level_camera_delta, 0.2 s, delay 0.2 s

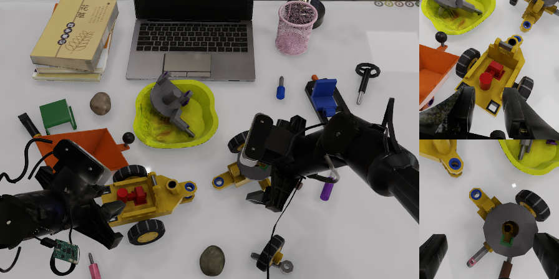R 92 633 369, -43 85 30, 32 -16 93, 89. L -162 605 298, 38 76 52, 75 7 -66, 27. Camera 726, 0 83 56, 100 0 0

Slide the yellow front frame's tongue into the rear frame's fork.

R509502521509506497501 L500500500500500500499
